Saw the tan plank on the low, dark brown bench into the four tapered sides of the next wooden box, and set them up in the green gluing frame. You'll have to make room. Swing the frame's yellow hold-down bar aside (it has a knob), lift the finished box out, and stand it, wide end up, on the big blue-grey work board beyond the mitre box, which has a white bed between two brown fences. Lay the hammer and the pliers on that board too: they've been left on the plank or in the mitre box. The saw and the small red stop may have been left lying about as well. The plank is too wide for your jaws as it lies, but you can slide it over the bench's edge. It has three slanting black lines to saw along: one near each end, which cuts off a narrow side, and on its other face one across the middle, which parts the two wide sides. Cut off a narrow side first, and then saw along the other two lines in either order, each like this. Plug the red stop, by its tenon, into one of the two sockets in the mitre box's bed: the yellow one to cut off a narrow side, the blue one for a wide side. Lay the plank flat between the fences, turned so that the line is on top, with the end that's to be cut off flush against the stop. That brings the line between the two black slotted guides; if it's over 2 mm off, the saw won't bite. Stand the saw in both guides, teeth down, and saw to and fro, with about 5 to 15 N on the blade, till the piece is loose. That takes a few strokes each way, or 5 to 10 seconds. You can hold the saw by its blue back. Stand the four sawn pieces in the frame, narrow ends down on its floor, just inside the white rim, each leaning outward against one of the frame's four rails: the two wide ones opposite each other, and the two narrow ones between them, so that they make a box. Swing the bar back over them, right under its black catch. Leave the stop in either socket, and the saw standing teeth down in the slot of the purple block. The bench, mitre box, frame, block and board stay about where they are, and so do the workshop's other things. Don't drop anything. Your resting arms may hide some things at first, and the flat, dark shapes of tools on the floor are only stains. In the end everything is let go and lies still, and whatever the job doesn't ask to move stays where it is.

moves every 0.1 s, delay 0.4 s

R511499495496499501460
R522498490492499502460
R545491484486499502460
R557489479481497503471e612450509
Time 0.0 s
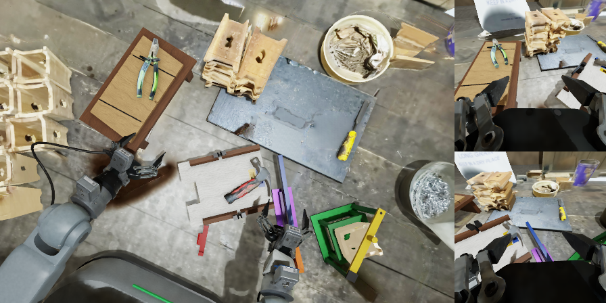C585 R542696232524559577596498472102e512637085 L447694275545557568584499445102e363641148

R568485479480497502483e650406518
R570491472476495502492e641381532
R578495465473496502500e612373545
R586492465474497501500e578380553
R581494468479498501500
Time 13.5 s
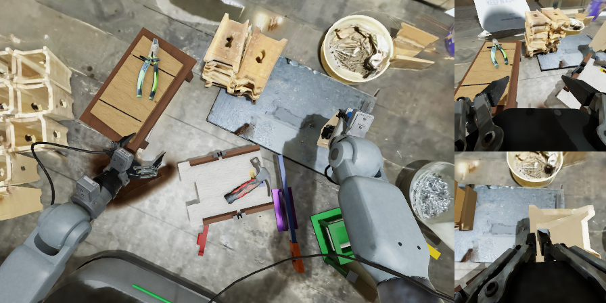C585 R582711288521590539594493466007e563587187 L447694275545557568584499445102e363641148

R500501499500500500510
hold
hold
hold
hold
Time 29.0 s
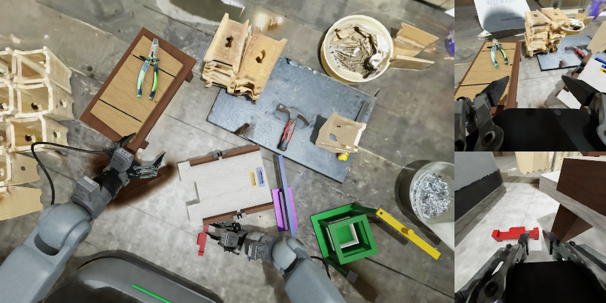C585 R481743205418555515519501598028e562621156 L447694275545557568584499445102e363641148

R501501499500500500489
R501501499500500500489
hold
hold
hold
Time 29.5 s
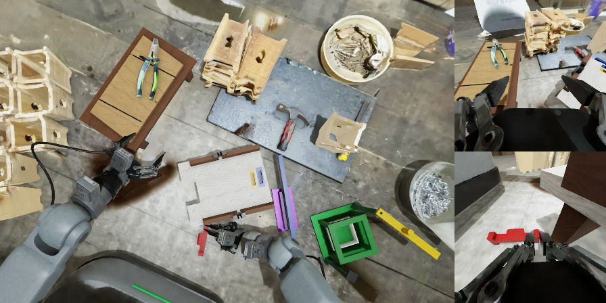C585 R479744206418555516519500598012e560623155 L447694275545557568584499445102e363641148

hold
R500488498
R499475496
R498457497506495499490
R495447498512490497490
R494440499515487497490e525466478
R492438499517486497490e521468475
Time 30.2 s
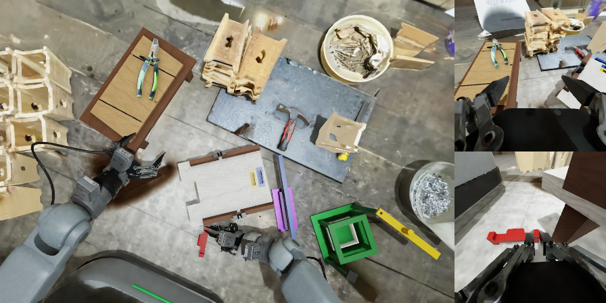C585 R480742204419556516519500598012e563621153 L447694275545557568584499445102e363641148

R494443501520483496490
R495448502523479496490
R496455503526475496490
R498460503528473495490
R498462504529472495490
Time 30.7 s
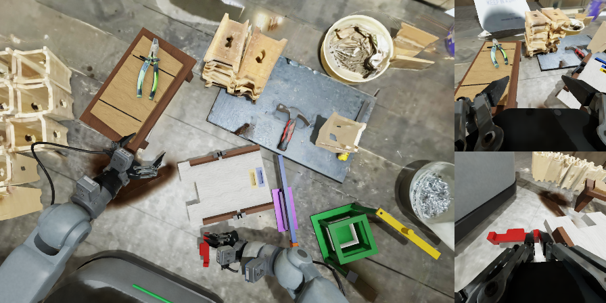C585 R481719202421560512498477597012e574605144 L447694275545557568584499445102e363641148

R498463504528472495490
R498463503528472494490
R499463503529472494490
R501467504529471495490
R504473506527471496490
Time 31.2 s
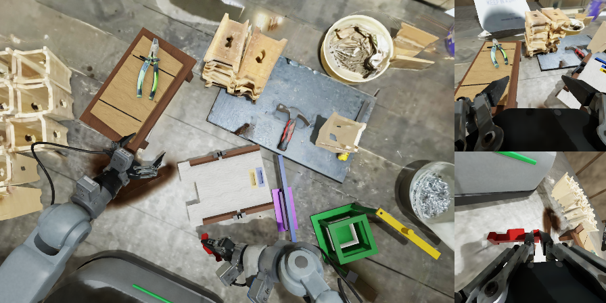C585 R482701202424564506456442569012e578595140 L447694275545557568584499445102e363641148

R510484512526470496490
R516493516525469497490e502485520
R522502519524468496490
R526507521524469496490
R526508523524469497490
